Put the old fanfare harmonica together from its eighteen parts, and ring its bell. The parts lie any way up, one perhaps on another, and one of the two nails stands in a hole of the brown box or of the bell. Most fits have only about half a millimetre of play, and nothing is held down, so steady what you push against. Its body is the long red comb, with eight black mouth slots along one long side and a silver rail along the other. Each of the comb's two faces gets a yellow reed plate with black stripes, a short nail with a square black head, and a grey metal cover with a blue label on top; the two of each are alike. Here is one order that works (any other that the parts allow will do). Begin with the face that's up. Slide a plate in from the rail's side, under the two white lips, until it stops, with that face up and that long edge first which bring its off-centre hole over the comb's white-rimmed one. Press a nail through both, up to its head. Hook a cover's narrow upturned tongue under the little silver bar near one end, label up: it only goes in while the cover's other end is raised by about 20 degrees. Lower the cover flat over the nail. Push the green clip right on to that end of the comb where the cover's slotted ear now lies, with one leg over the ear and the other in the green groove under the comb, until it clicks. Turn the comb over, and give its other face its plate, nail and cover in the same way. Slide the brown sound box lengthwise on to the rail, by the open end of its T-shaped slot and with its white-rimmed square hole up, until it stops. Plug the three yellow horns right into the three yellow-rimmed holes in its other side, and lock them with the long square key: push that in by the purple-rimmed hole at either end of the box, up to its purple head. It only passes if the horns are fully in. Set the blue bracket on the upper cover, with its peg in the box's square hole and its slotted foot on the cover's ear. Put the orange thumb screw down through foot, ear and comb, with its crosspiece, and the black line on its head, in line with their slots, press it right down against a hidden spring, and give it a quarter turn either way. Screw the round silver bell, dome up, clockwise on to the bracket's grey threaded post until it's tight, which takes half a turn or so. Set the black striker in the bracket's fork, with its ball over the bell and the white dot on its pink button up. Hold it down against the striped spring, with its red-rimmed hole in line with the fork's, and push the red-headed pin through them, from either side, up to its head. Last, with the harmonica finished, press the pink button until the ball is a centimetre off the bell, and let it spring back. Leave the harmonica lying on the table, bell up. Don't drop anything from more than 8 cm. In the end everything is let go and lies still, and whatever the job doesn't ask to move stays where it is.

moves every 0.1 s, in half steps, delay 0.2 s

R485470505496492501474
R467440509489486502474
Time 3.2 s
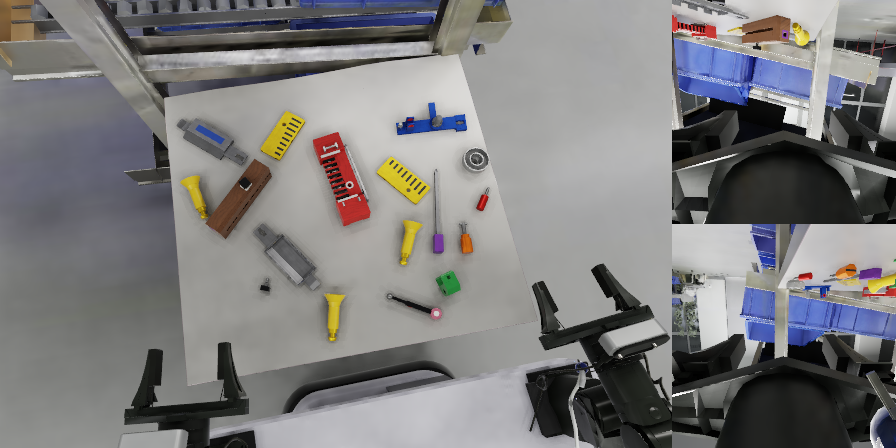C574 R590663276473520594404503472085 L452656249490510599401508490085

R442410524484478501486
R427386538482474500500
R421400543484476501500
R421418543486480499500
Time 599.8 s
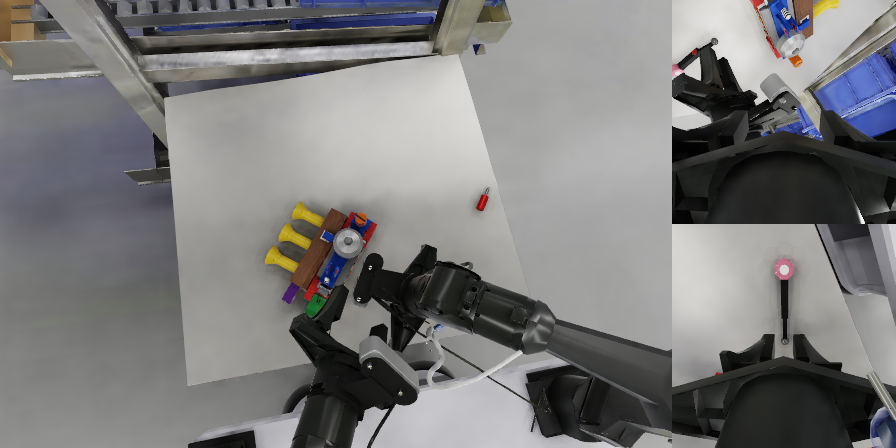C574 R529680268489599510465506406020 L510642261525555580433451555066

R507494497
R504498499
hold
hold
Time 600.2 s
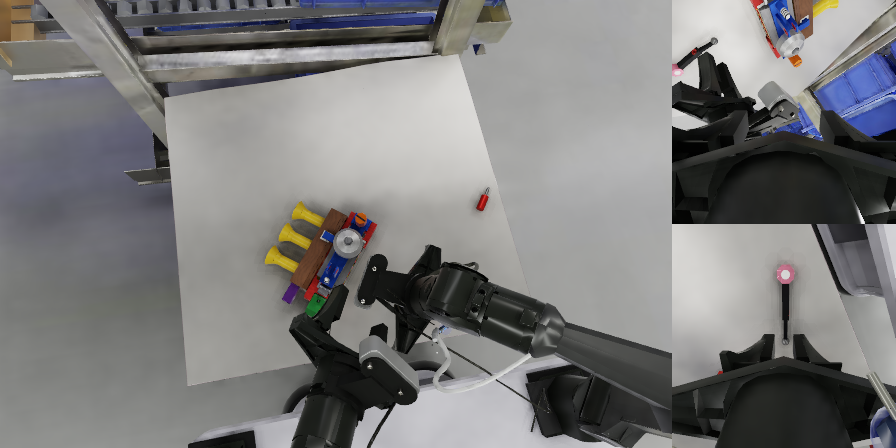C574 R530679268490599510466506406020 L510642261525555580433451555066

hold
R500514498501500496500
R500526498501500494500
R498526500501500494500
R496530501
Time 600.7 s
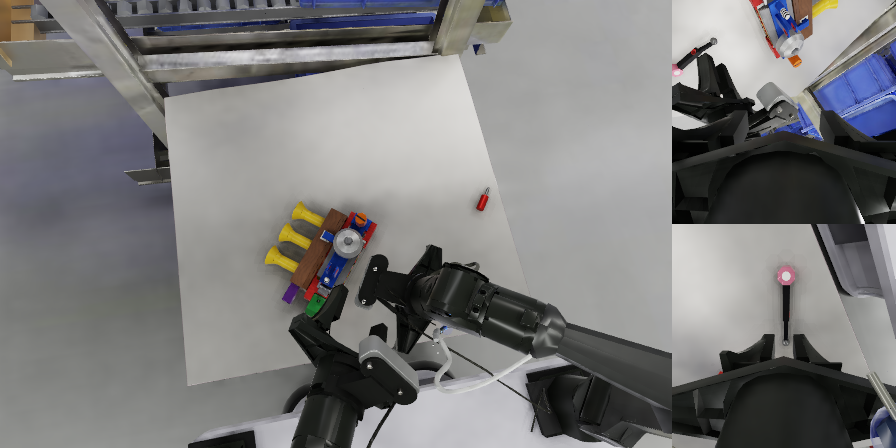C574 R531679268491599511467507406020 L510642261525555580433451555066

R493530505500504498500
R493526505
R493526505
R493526503
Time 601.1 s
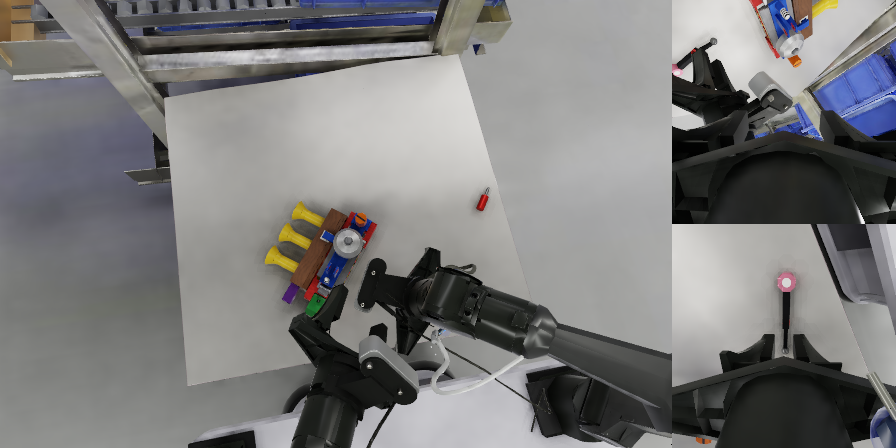C574 R531683268493599511467508406020 L510642261525555580433451555066

R493526503
R491526504499502504500
R491524506499502506500
R491518506
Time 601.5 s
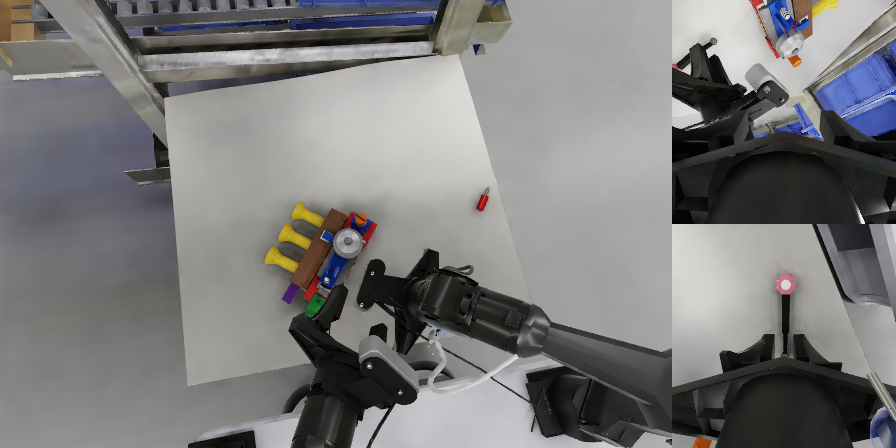C574 R531685268493599511467508406020 L510642261525555580433451555066

R491514504
R493510503
R493510503
R493510503
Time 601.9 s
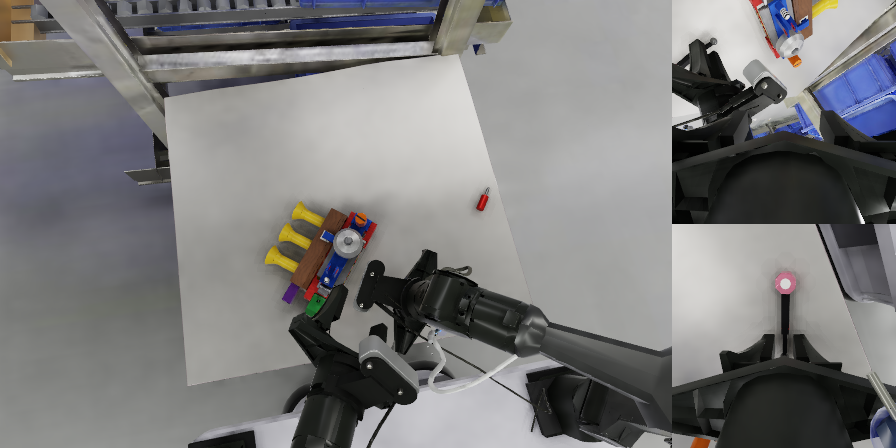C574 R530686268492599511467508406020 L510642261525555580433451555066

R495508503
R498506502
hold
hold
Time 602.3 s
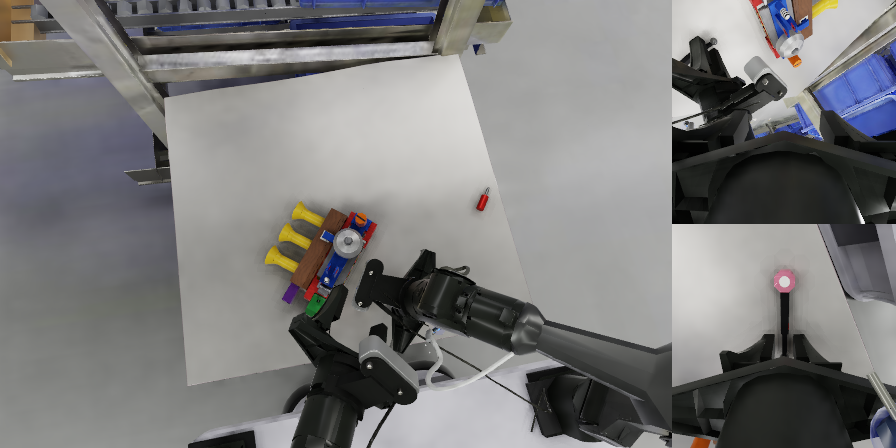C574 R530687268491599510466507406020 L510642261525555580433451555066

hold
hold
R500500500500500500481
R500500500500500500481
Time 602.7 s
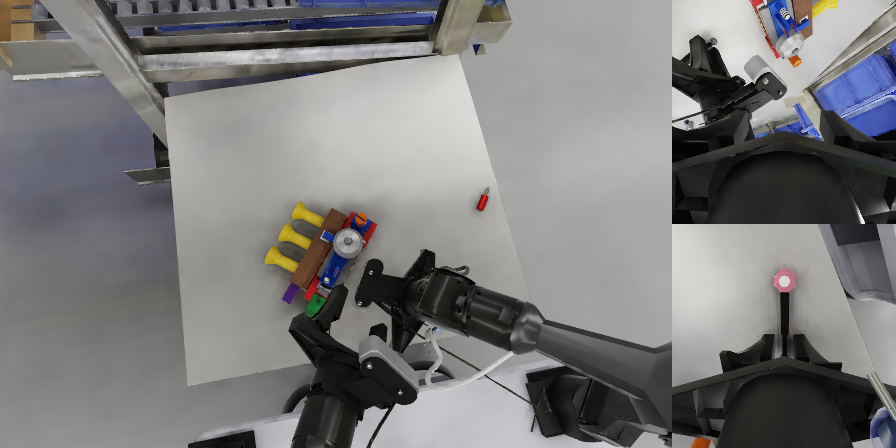C574 R530688268491599510466507406020 L510642261525555580433451555066

R500500500500500500493
hold
hold
hold
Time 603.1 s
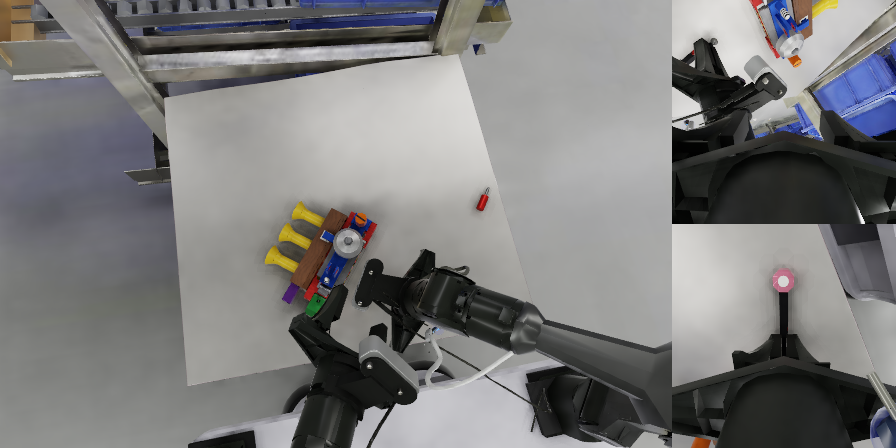C574 R530688268491599510466507406004 L510642261525555580433451555066

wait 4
R503470505500504500497 L500500500500500500464
R506442511502506500497 L500500500500500500464
R514426530503516507497 L500500500500500500477
R523418548504524511497 L500500500500500500495
R523432548504526511497
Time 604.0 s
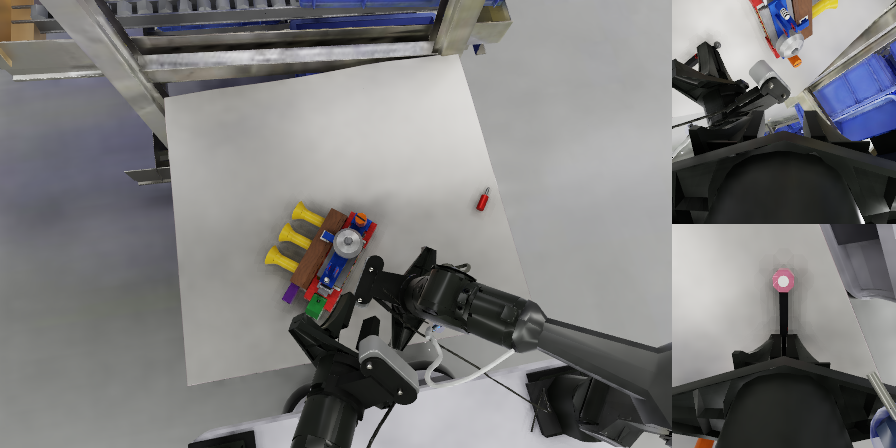C574 R530683270491599511464507407004 L510642261525555580433451555031

R526436551505530513497
R530436553504536517497
R522446541503530515497
R520448539503530515497 L509514526
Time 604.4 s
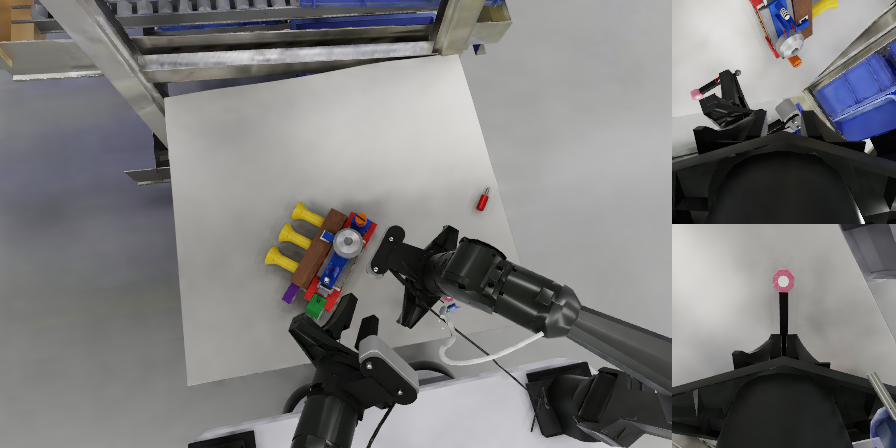C574 R535675279487598514449506414004 L510642261525555580433451555031

R520450539505532515497 L518528551502498500500
R519454535505530515497 L524532552
R522450540504534517497 L528536551
R523446544504538519497 L526542552500504500500
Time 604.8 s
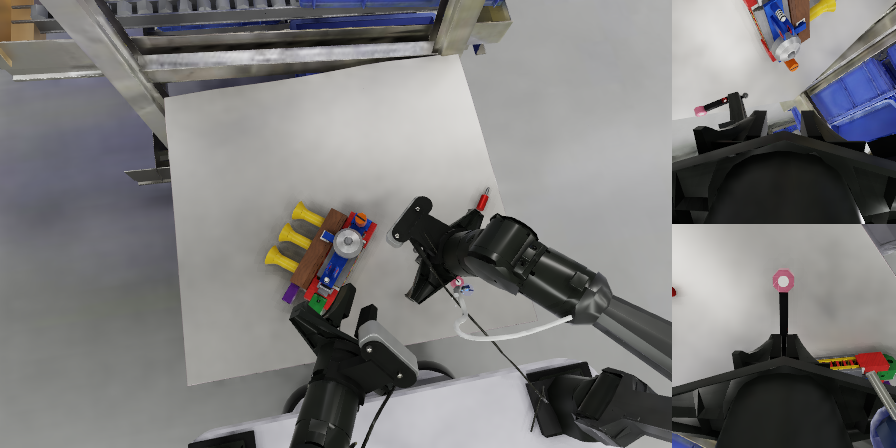C574 R539670285484597518435503424004 L511645267523555580432450553031

R527440547504542521497 L517532536
R527440547505546524497 L510518519
R528442543505546526497 L505506503
R526444542505546526497
